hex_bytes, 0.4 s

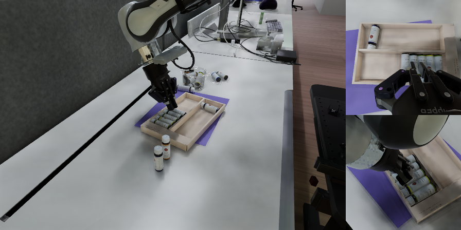R -3 419 689, 41 87 -27, -56 0 -83, 16. Camera 478, 0 55 83, 100 0 0

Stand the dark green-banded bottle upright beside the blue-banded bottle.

7E27F88E1800800800CFC
